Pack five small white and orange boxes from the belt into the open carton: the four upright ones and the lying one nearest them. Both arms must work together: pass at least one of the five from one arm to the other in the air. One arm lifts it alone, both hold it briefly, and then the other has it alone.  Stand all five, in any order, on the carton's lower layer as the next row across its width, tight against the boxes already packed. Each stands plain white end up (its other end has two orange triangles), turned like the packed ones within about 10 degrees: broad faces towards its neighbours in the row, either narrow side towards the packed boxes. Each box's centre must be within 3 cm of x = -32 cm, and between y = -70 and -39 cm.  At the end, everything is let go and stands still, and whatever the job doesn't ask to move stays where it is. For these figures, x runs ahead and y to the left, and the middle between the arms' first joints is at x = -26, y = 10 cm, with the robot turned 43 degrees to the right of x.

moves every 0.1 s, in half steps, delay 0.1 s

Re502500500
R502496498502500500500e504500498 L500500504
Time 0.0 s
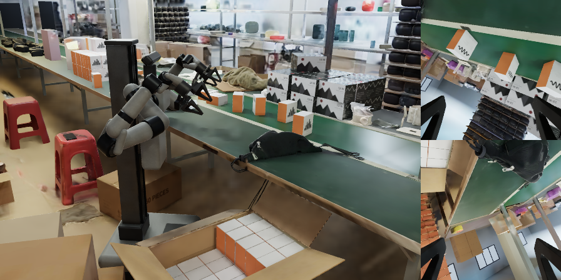C519 R497591613579561491540461583089e405621587 L512592739578562492476542587089e424621784

R508494495504500500500e508500497 L500500504
R511488493506500497500e514500495
R513482491510500495500e517502492 L500502504
R517478486512500495500e521500492 L500502504
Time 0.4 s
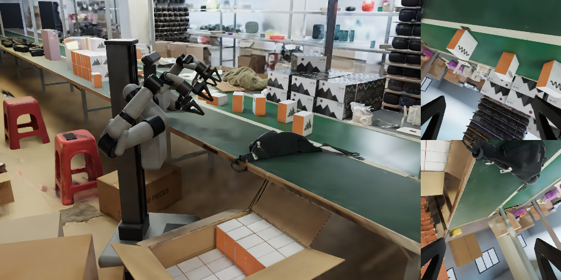C519 R499591613578562495539458582089e406621586 L512592739578562492476542587089e424621784

R521472486514498495500e525498489
R525468485516498494500e531498487
R527466487518496494500e535496486
R529464487518496494500e537494486
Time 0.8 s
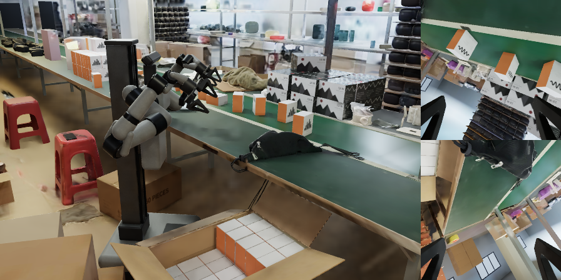C519 R504587611579561503536449578089e412621584 L512592739578562492476542587089e424621784

R531460487519496494500e539492486
R533458491519494494500e543490486
R537456492520494496500e545488485
R540456494520494496500e547484487
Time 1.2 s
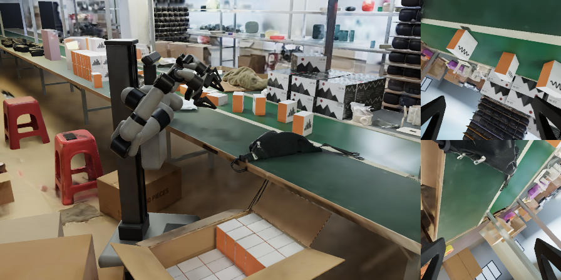C519 R511581609579559516532438571089e420619581 L512592739578562492476542587089e424621784

R540454498520492496500e547482487
R540454502520492498500e549478489
R541454508518492500500e549472489
R542454514516490500500e549468491
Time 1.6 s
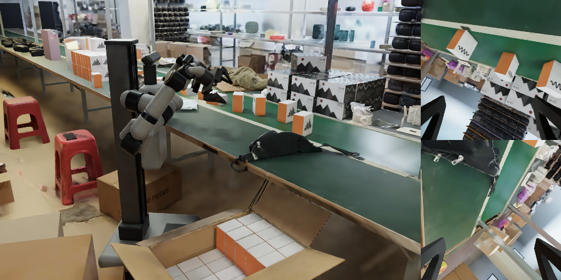C519 R520575610577557530529428563089e430615578 L512592739578562492476542587089e424621784

R542456518516490502500e550466493
R543456524516490502500e548462495
R541458530513490505500e546456497
R540460534511490507500e544452500
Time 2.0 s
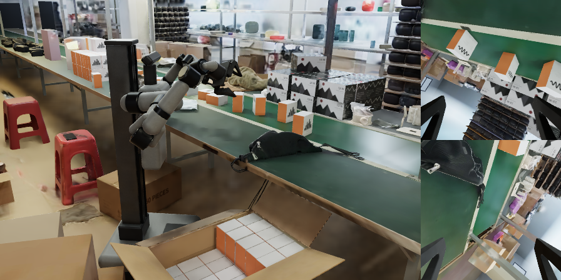C519 R530569614571557543528422557089e439608577 L512592739578562492476542587089e424621784

R536464539509490507500e540450502
R534466543507490507500e537448504
R531472545505492510500e535446507
R527476548501492510500e529446509
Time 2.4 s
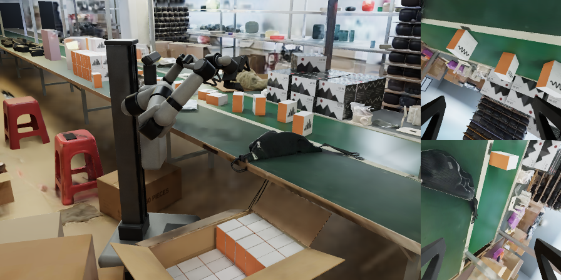C519 R538566623561560552531422554089e447598577 L512592739578562492476542587089e424621784

R523480550499492510500e527444509
R521486550497494510500e521444512
R517488549495496511500e517444512
R513494545495498511500e514446515
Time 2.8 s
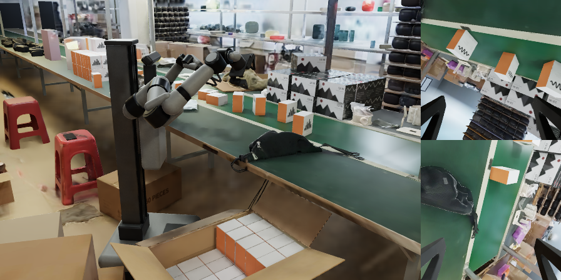C519 R543566633551567554536426557089e452587579 L512592739578562492476542587089e424621784

R510498541493498511500e508448515
R508504537491500511500e506448518
R505506534489502509500e502450518
R503508530489502507500e500454516
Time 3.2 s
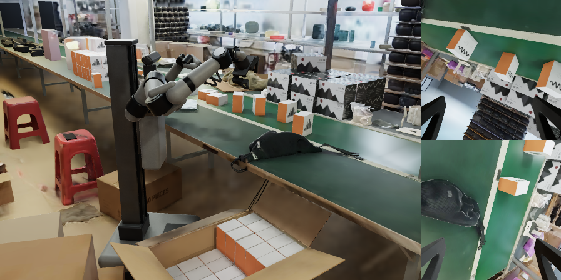C519 R545570641542575551543434561089e454577582 L512592739578562492476542587089e424621784

R502512522489502507500e498456516
R500514516489504507500e496460517
R499512512489506507500e494462517
R499512510488504505500e494464517
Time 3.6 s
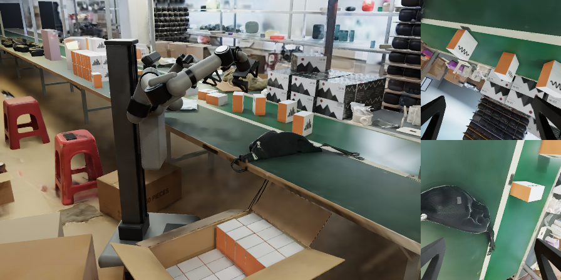C519 R544575646537582544549443566089e453569586 L512592739578562492476542587089e424621784

R498512504488504505500e493470515
R498510502490504503500e493474513
R498508500490506503500e493478511
R500508498492504503500e493482511
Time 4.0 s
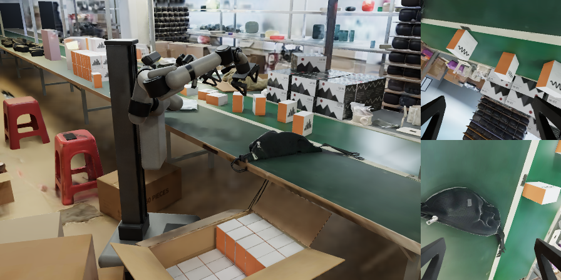C519 R544580646533587536554451568089e452563588 L512592739578562492476542587089e424621784

R500504498492504501500e495484509
R500502498494502501500e497490506
Re498494504
Re500496502
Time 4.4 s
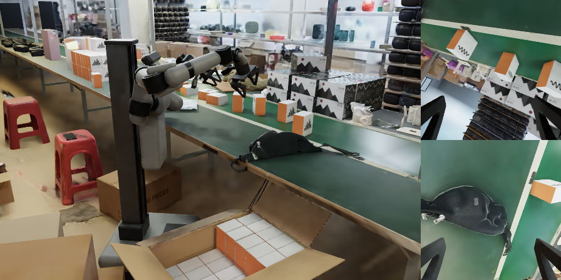C519 R543581645532589532557455569089e451561590 L512592739578562492476542587089e424621784

hold
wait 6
L502498502e502500500
L505498506498498500500e504500500
L511494511496496498500e506502501
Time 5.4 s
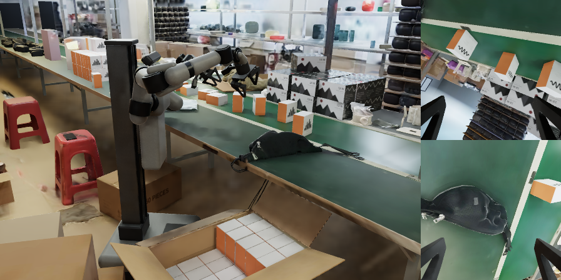C519 R543581646532589532557455569089e451560590 L512592739578562492476542587089e425621785

L518492520494494499500e510504501
L525488528492494497500e512506501
L530484533489492495500e516506502
L532484537487490495500e518508502
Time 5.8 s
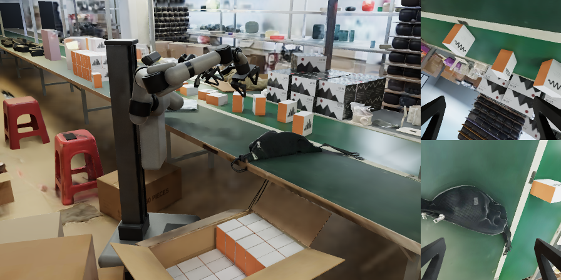C519 R543581646532589532557455569089e451560590 L516591744579561492473546585089e427622785

L536484541485490495500e522508502
L543484544485490495500e526508501
L547484545483488496500e530508501
L549486547483488496500e532508501
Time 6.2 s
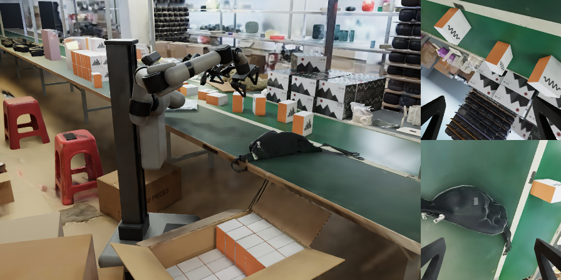C519 R543581646532589532557455569089e451560590 L524590752580560492467553578089e431623785

L553490549483490496500e534508501
L557492546481490496500e538508500
L561496542482488498500e542508498
L562500538482490500500e544506498
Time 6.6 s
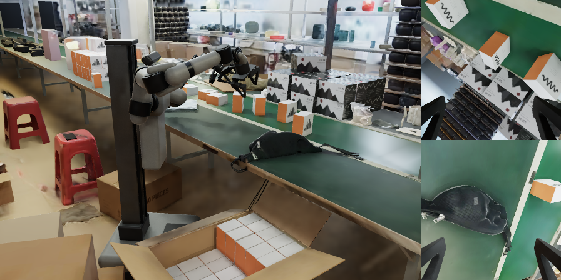C519 R543581646532589532557455569089e451560590 L536590762580559492462562569089e438625785

L566504532484492500500e548504497
L569506527486492499500e550502495
L572512517486492501500e552500495
L575514506488494503500e554496493
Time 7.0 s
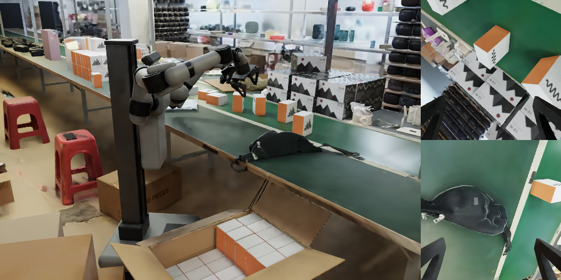C519 R543581646532589532557455569089e451560590 L550595768579560491456567560089e448626784

L576516494490496503500e555492490
L577516482492498505500e557490488
L576516472494500505500e559486486
L574516460498500504500e557484484
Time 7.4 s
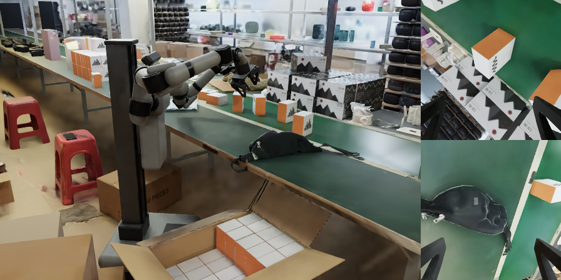C519 R543581646532589532557455569089e451560590 L565602766576565489451567555089e459625782

L571514451502502504500e556480482
L566516439507504505500e556476480
L562512433509504505500e554472478
L555510426510506503500e552470479
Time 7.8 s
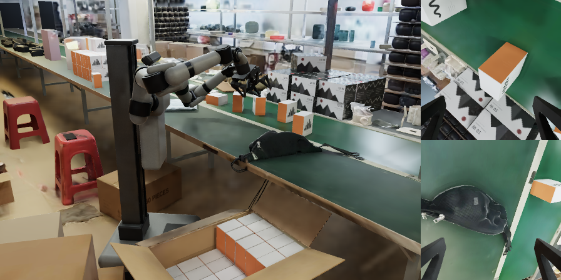C519 R543581646532589532557455569089e451560590 L579609755571570490447562559089e470621778

L550508423514508501500e548468477
L544508419518510500500e546466475
L538508416520510500500e544464473
L532502418522510498500e540460474
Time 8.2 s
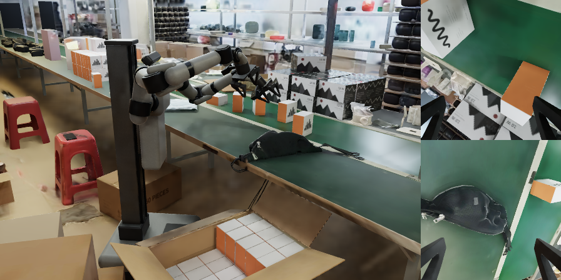C519 R543581646532589532557455569089e451560590 L589615738567574494450551569089e480615774

L524502421524510496500e536460474
L521500426525510493500e532460475
L515500430527510493500e529460473
L511498435527510493500e525460473
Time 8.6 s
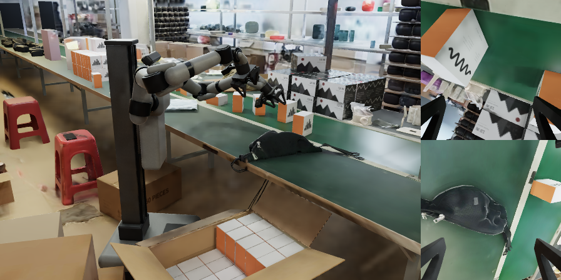C519 R543581646532589532557455569089e451560590 L593619722568574503456537582089e486608768

L510496441527510491500e523462473
L507496447527510489500e520464476
L503498453525508489500e516466478
L504496459523508490500e512466481
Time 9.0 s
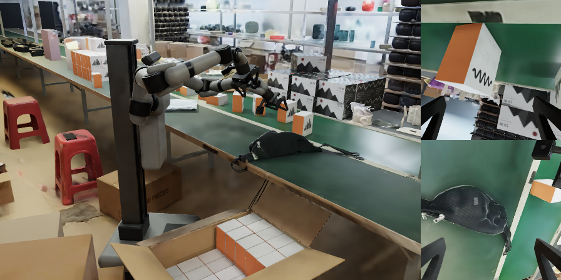C519 R543581646532589532557455569089e451560590 L593621710571569513464521591089e491601763

L505492465523508490500e510468481
L503492472521508490500e508472483
L502494476517506490500e507478487
L502496482513504493500e503482490
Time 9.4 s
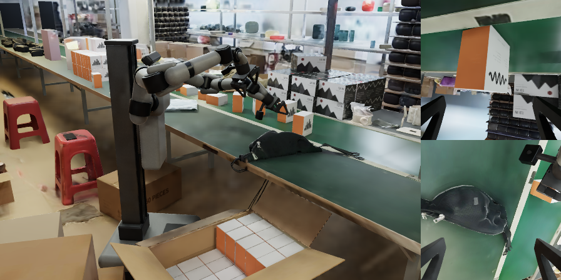C519 R543581646532589532557455569089e451560590 L593622703576562519470507595089e493596760

L501496488511504493500e503484492
L501492492507504493500e502488496
L502494496504502496500e500492498
L504494498e500494498
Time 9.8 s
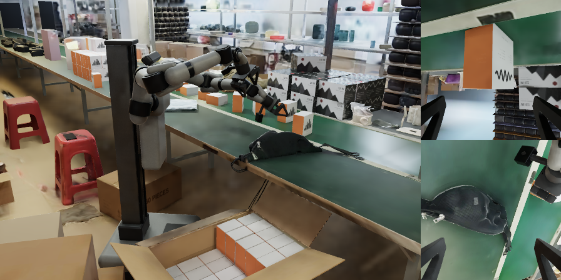C519 R543581646532589532557455569089e451560590 L593622701578558521473501596089e493593758

L502496500
hold
hold
hold
L514504499500490500500
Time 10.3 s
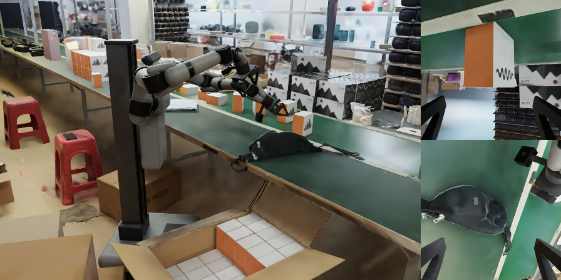C519 R543581646532589532557455569089e451560590 L593621700579558521473501596089e494593757

L524512496500482500500
L533522487500470500500
L540526482500464500500
L544528477500462502500
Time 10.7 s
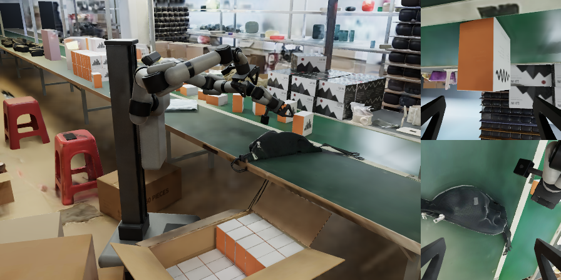C519 R543581646532589532557455569089e451560590 L599624701575557534458501591089e498595749

L542528476498462502500
L535522484498474500500e517492414
L525518491498486500500e508486441
L524510504
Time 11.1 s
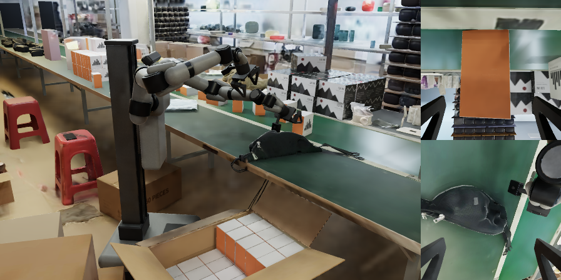C519 R543581646532589532557455569089e451560590 L607630698565557550439500579089e503597731

L521518512
L526524521
L533532525
L528532517
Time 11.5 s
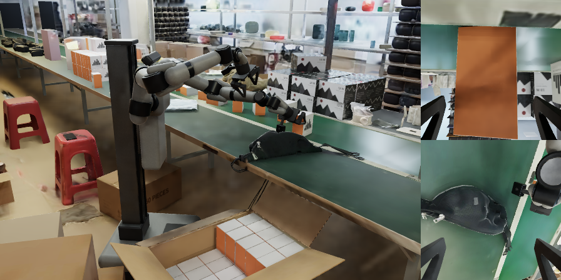C519 R543581646532589532557455569089e451560590 L613633703565556552437501578089e504596726

L519526510
L508514499500502502460
L502508496500502502460
L500506496498502502460
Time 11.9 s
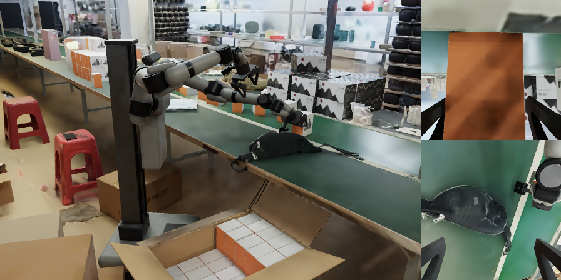C519 R543581646532589532557455569089e451560590 L617637705565556552437500578070e504596722

L500506498498500502460
L500506500498500502460
L500506498500502502460
L498492498
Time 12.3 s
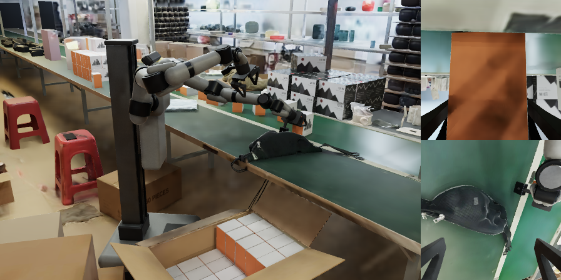C519 R543581646532589532557455569089e451560590 L617637705565556552437501578065e504596722

L494476499
L474448485502504500490
L459422476504508500490
L453424473506516497490
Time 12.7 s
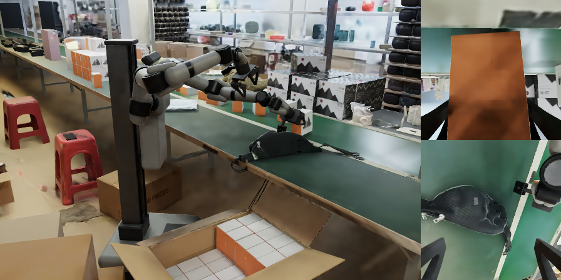C519 R543581646532589532557455569089e451560590 L613633702565558549440500580064e503595727

L449442477512522497490
L451464491514518499490e484466556
L451472493512520499490e481462552
L450458483512526495490
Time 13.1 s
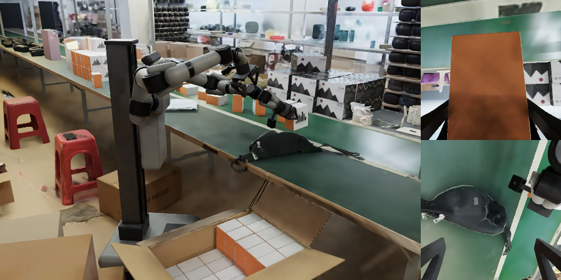C519 R543581646532589532557455569089e451560590 L602624694573555540455494589064e501590738

L466462485508520495490
L464468486510522497490
L452474479512528497490
L466478481508520497490
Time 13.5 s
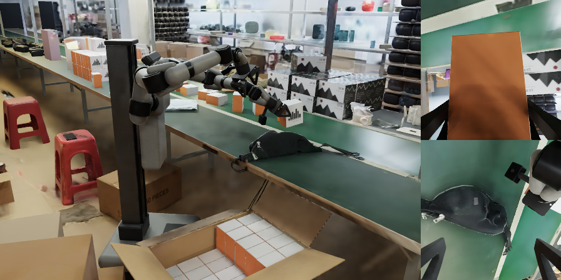C519 R543581646532589532557455569089e451560590 L593618689580552530471489595064e498585746

L468474481508522497490e482464520
L456474478514530497490e477458527
L468472483510520495490
L468476483508520497490
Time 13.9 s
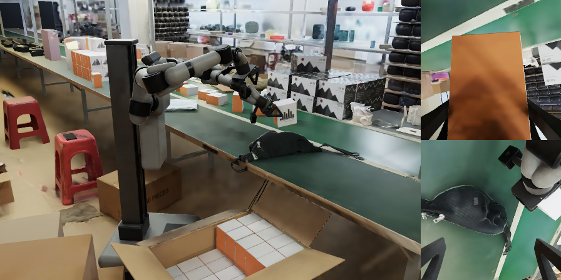C519 R543581646532589532557455569089e451560590 L584616683585550518490482598064e494579752

L455474476512530497490
L444464467514536497490
L446464467514536495490
L447466471514534495490
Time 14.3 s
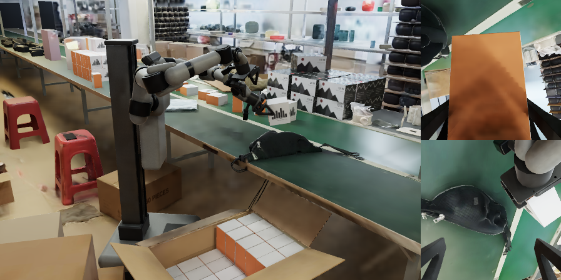C519 R543581646532589532557455569089e451560590 L574612676587549501512476596064e490574755

L447468471514534495490
L447468469514534495490
L447466469514536495490
L468476483508520495490
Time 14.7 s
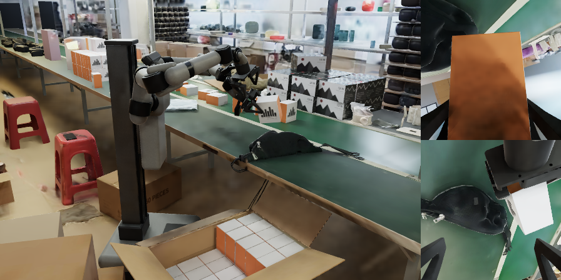C519 R543581646532589532557455569089e451560590 L562607669586549482537467587064e486569758

L470478485508518497490
L462476478512524497490
L464476480510522495490
L474476483505518493490
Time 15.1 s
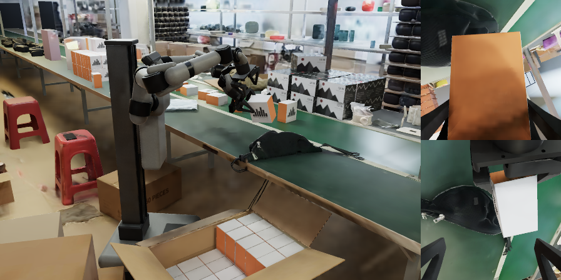C519 R543581646532589532557455569089e451560590 L554605664581551471551462577064e484565759

L479480488506516495490
L476476486506514495490
L482474486504512496490
L487478489502510496490
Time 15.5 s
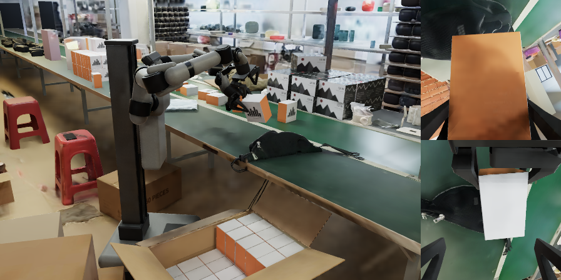C519 R543581646532589532557455569089e451560590 L548603661578552464559459569064e482563760

L495482494502504496490
L496484496502504496490
L493482493502506496490
L491484491502506496490
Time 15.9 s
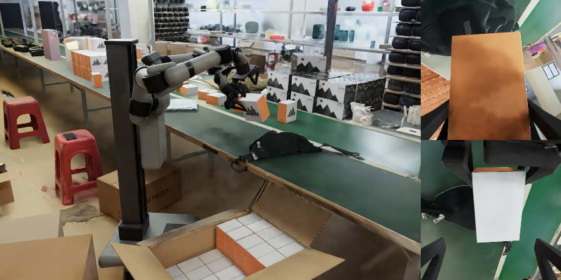C519 R543581646532589532557455569089e451560590 L546602660576552461563458566064e482562760

L491482493501506494490
L493482493501506494490
L498484496
L504486500
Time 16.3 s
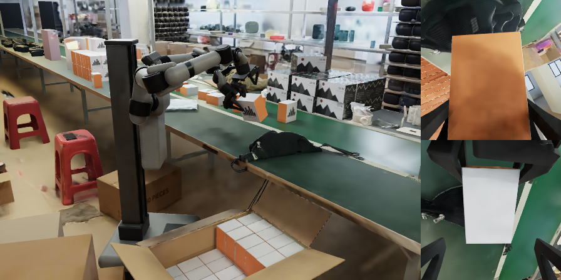C519 R543581646532589532557455569089e451560590 L543602658575552459565456562064e481562760

L504486500
L504486500
L504488500
L504486500
L502490500
L500494500
